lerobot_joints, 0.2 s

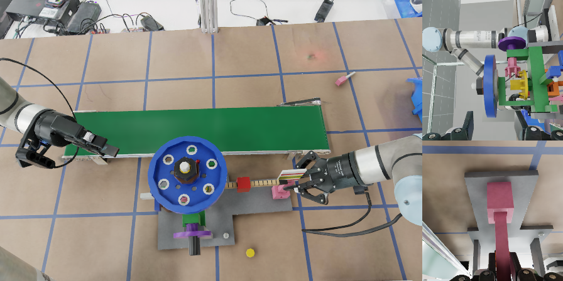R joints 64 -94 139 -106 -47 50, 355 -192 116, -2 77 -63, -100 -3 0, 19. L joints -65 -115 -98 -154 49 -82, 403 216 289, -40 -91 10, 1 -11 -99, 48. Camera 179 -22 807, 41 3 -91, -2 -100 -5
{"right_j1.pos": 64.1, "right_j2.pos": -93.8, "right_j3.pos": 138.8, "right_j4.pos": -106.1, "right_j5.pos": -46.5, "right_j6.pos": 49.6, "right_grip.pos": 21, "left_j1.pos": -65.3, "left_j2.pos": -115.2, "left_j3.pos": -97.7, "left_j4.pos": -153.8, "left_j5.pos": 48.7, "left_j6.pos": -81.8, "left_grip.pos": 55}

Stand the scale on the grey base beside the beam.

{"right_j1.pos": 63.9, "right_j2.pos": -94.0, "right_j3.pos": 138.8, "right_j4.pos": -105.8, "right_j5.pos": -46.6, "right_j6.pos": 49.4, "right_grip.pos": 35, "left_j1.pos": -65.3, "left_j2.pos": -115.2, "left_j3.pos": -97.7, "left_j4.pos": -153.8, "left_j5.pos": 48.7, "left_j6.pos": -81.8, "left_grip.pos": 55}
